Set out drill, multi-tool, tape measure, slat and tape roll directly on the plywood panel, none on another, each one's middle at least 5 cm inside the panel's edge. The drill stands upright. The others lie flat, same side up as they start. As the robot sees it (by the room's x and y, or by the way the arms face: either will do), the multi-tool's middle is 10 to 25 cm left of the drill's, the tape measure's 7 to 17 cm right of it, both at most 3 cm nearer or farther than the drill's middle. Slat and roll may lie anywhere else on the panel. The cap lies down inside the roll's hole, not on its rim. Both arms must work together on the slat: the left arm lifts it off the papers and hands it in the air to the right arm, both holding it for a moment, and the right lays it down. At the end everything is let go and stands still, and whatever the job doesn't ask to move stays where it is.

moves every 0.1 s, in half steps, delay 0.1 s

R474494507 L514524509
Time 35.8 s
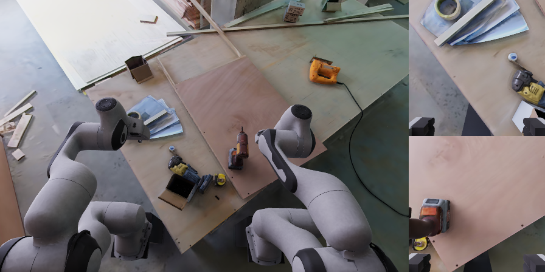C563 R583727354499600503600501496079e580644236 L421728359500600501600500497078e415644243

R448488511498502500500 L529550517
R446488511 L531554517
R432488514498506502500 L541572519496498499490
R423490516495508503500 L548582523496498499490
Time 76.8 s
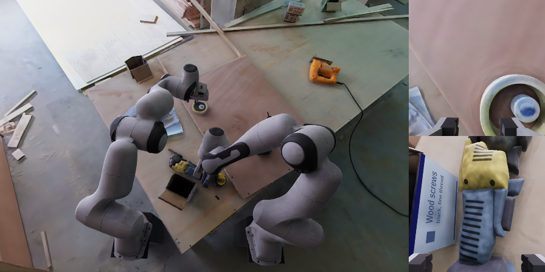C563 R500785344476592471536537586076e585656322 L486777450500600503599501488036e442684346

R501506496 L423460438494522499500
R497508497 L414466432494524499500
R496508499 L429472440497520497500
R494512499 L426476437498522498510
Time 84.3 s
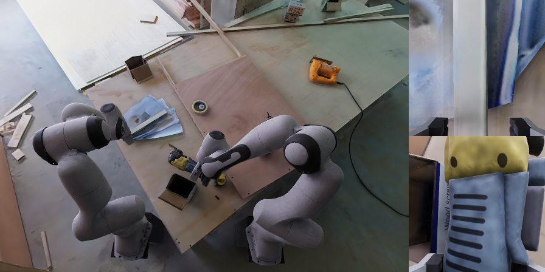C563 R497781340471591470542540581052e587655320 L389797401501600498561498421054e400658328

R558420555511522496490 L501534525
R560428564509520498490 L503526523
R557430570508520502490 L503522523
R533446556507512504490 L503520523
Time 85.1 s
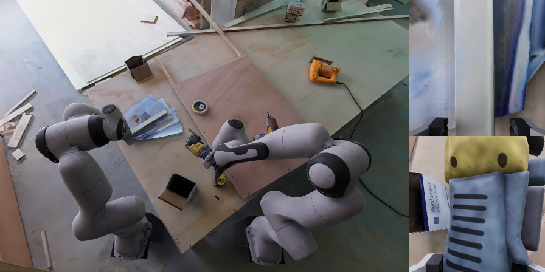C563 R516767351471593478559536572052e598645301 L389800402501600499561499421054e399661331

R532462568508516508490 L500510508
R535468573508518508490 L499502504
R543470583508520508490 L498496502
R550484589509522506490 L498494500502500500460
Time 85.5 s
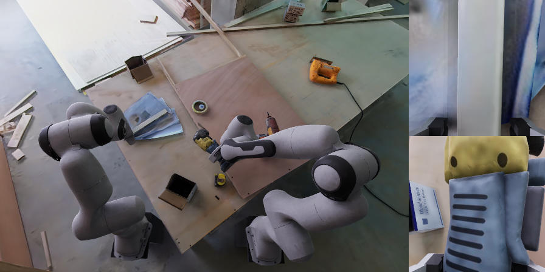C563 R526766357469593481567536565052e602645298 L389803404501600500562499421054e400663333

R553496593509524506490 L498494498500500500460
R551506597511524506490 L499496496500500500461
R532522587513524507490 L499496496500500500468
R510532576513522507490 L499496494500500500468
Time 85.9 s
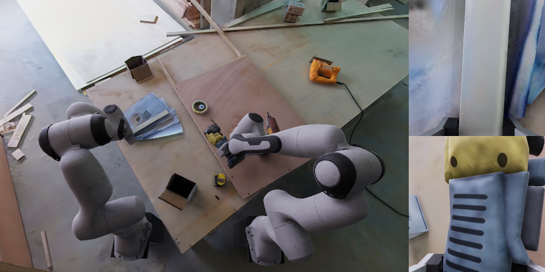C563 R538771364467593484575536555052e603646300 L389802404501600500562500421033e400663333

R491528561513516507490 L499496494500500500468
R477524550511510506490 L499496494
R470518545509506506490 L499496494
R468514542508504508490 L499496494
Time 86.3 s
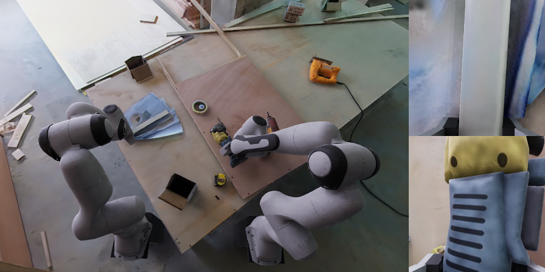C563 R541778367468594488579534551052e602648305 L389802404501600500562500421033e400663333

R468510542508502510490 L499496494
R470506545510502510490 L499496494
R472506545510502510490 L501496494
R474506545510500508490 L501496496
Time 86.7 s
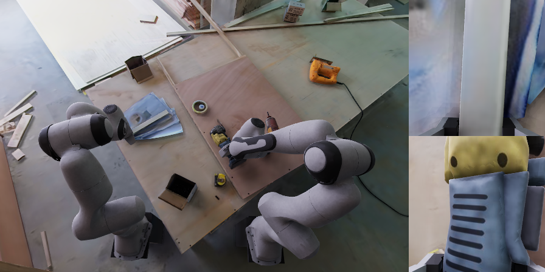C563 R540782366467594488580534550052e601650308 L389802404500600500562500421033e400663333

R476502544508500508490 L501496496
R479504542508500508490
R479508540508500508490
R479506538508500508490
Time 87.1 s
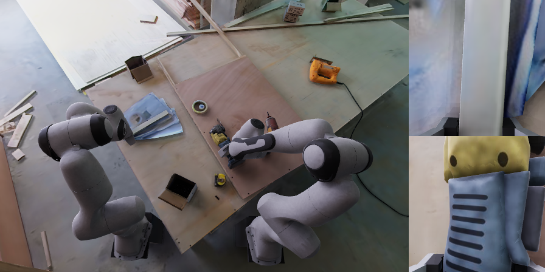C563 R539783367467594489579534550052e601651310 L389802403500600500562500422033e400662333

R479502538507500508490
R479498538507500506490
R481494539507500506490
R481494539507500506490
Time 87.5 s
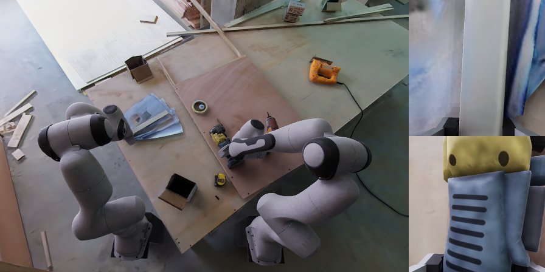C563 R539784367466593489579535550052e602652311 L389802403500600500562500422033e400662333

R481494539507500506490
R482494535507500506490
R484494525505500505490
R489494514
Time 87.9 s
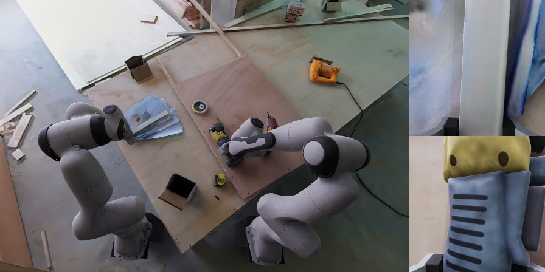C563 R537784372464593491579536551052e603653313 L389802403500600500562500421033e400662333

R495496503
hold
R503498495
R503498495
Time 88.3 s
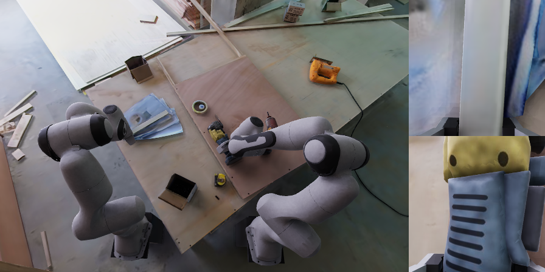C563 R536784373463592491578537551052e604654314 L389802403500600500562500422033e400662333

R503498495
R503498495
R503498495
R503498495
R503498495
R505498495
R505498497
R506498499
R506496499
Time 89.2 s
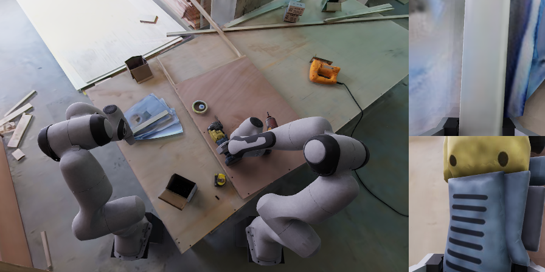C563 R536784372463592491578537551052e604654314 L389802403501600500562500421033e400662333

R506496501
R504498501
hold
hold
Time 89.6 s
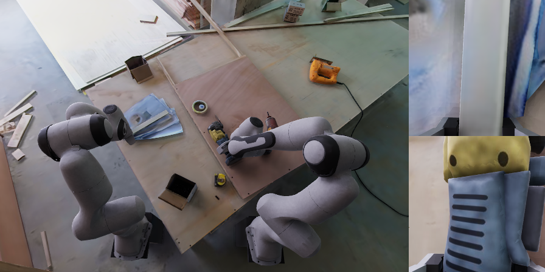C563 R537784372464593492578535551052e603654314 L389802404501600500562500421033e400662333

hold
hold
hold
R500500500500500500527
R500500500500500500527
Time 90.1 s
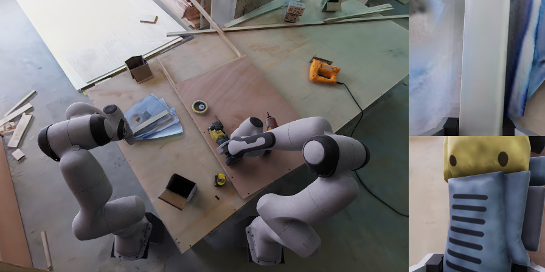C563 R537784372464593492578535551052e603653313 L389802404501600500562500421033e400662333

R500500500500500500526
R504506493496500499507
R506512489
R505516487494500501500
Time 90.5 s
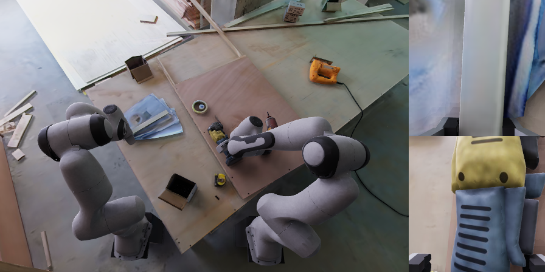C563 R536782374464593494579533552078e602653313 L389802404501600500562500421033e400662333

R505516487494500501500
R503482488 L500470500500502500490
R498446491 L502438500
R494422490495486495500 L537410508500510500490
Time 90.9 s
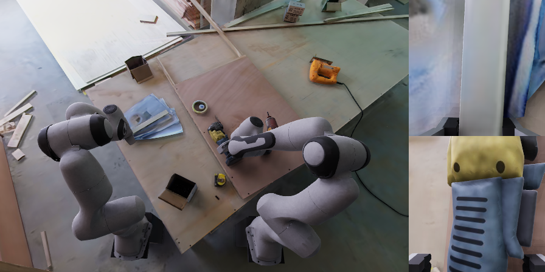C563 R537782372465593492579534551078e602652311 L389801404501600500562500421033e400661332

R497410487493476486500 L573390514498516500490
R496424479494470478500 L596400513498516500490
R489438475497468477500 L603418508498514502490
R484452472499468477500 L600442503498510502490
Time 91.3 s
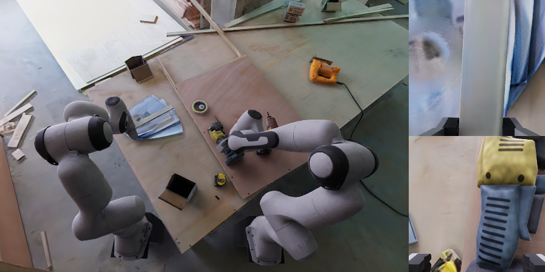C563 R535770369472595484574532559078e601647303 L400786409501600501556501417033e404655326

R486466479499476484500 L573466495496506501490
R485472474499476485500 L570476497
R482474469499476485500 L569476501496504499490
R477474462499472485500 L580470507498504500490
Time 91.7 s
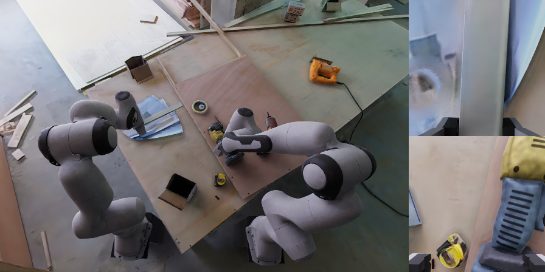C563 R532766363484596479569526567078e594643297 L412782410501600501553500415033e409653324

R482480471501476488500 L568470509
R484490470501476486500 L574470510498504502490
R487498466501474484500 L577470511498506502490
R486500460500470482500 L585470514498508502490
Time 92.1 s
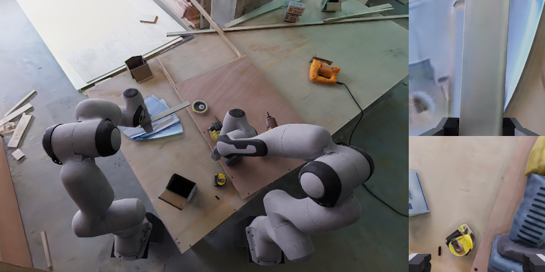C563 R529764357492597476563523574078e590641294 L423778413501600501551501414033e412652323

R490500471501474486500 L569474511498508502490
R488506471503474484500 L573476512498508502490
R488512469506472483500 L577480515498508502490
R486516460506470481500 L584480516498508502490
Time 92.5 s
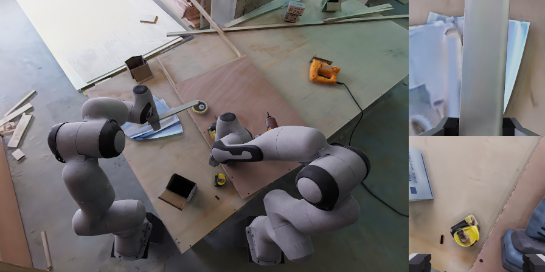C563 R527764351501597475557520580078e588641293 L433775415501600501547501412033e415652323

R486514468505474485500 L571486513496506501490
R484520468506474483500 L576490517496506501490
R484526468506474481500 L580496519496508501490
R481530463507470479500 L589498523498508502490
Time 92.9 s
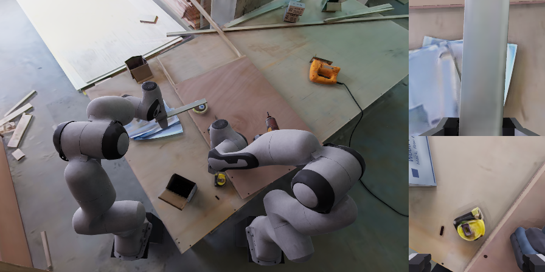C563 R525767344511596476548516586078e582640291 L445771417501600501543501410033e419652324

R483526474506472483500 L575504520498506502490
R484530478508470483500 L579506521496506501490
R485534482506470483500 L583506524496506501490
R484542480506470483500 L592506528496508501490
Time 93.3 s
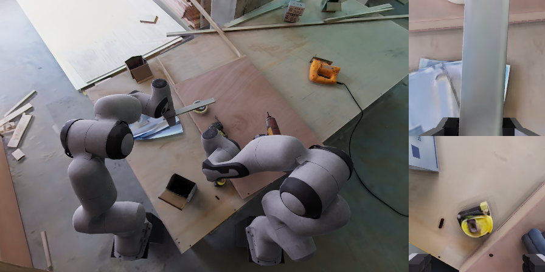C563 R524772338523595479538511592078e571640287 L456770420501600501540501408033e422654326

R484536488507474487500 L577506523496506501490
R485542495512472484500 L581508524496506501490
R486548497511470486500 L585508525496506501490
R484554497509468486500 L593506526498506502490
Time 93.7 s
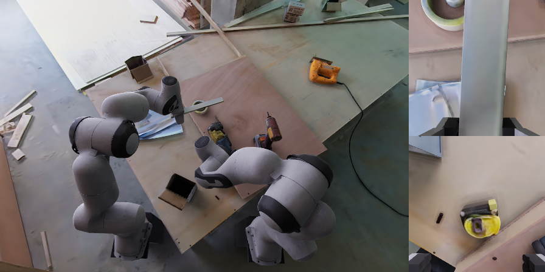C563 R523777334533593484528507596078e557642280 L468769423501600501537501407033e425657329

R487546501508474490500 L579508521
R490544508508478492500 L583510522498506502490
R491542512506480493500 L585510523496506501490
R487542514505480495500 L594510527496506501490
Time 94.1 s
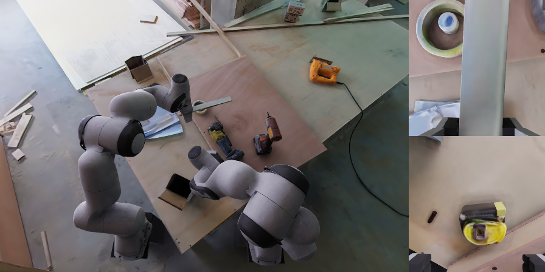C563 R524783333542590491518502598078e545645274 L478769425501600501534501406033e429660332

R485534513505482497500 L579510523
R482522515502488500500 L585512525498506502490
R480512516501492504500 L583512522498506502490
R476506515501494506500 L583512522498506502490
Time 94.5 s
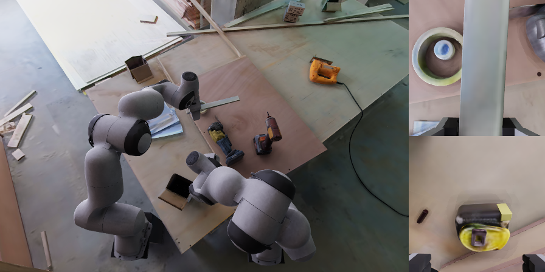C563 R525787332547588495512499599078e539648272 L489768428501600501531501405033e433665335

R474502517500496508500 L579512521
R474502515500496508500 L560512515
R479502514501496506500 L550512513498502502490
R488502510 L543512511498504502490
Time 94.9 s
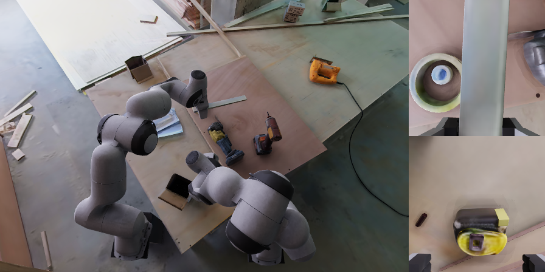C563 R522787334544590495510500599078e538649271 L499769431501600501529501404033e438670338

R495502505 L539510510
L537508508
L538508506
L536508504
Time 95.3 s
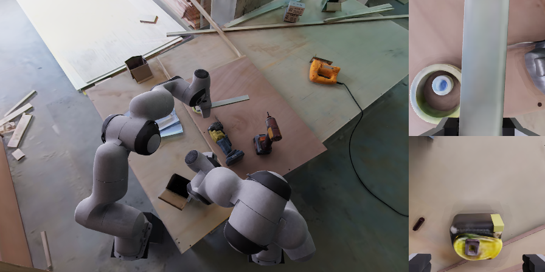C563 R522787335544590496509499600078e537650271 L502769432501600501529501404033e440673340

L534510503
L534510501498502502490
L529510500
L523510499
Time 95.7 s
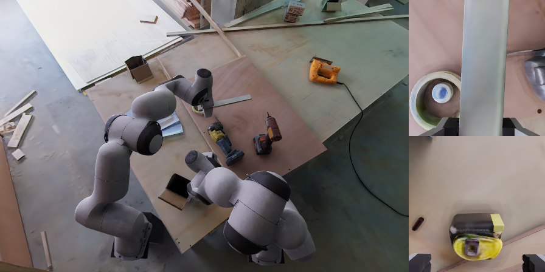C563 R522787335544590496509499600078e536650271 L505769433501600501528501404033e441675340

L519510498
L515508497
L513508499
L510506500
